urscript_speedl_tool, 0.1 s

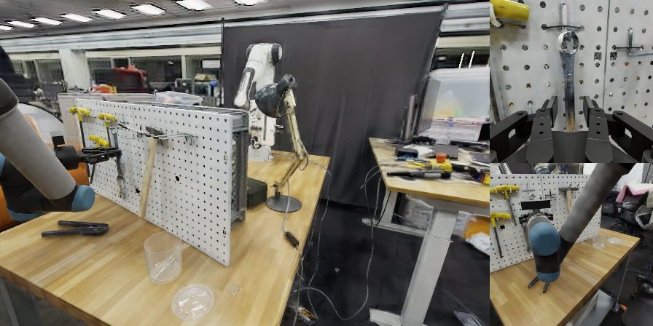R -435 218 786, 76 0 65, 65 1 -76, 32. Camera 468, 1 30 95, 100 -2 0

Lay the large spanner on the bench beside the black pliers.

speedl(in_tool([0.002, 0.004, -0.003, 0.43, 0.00, 0.01]), a=5)
rq_move(158)
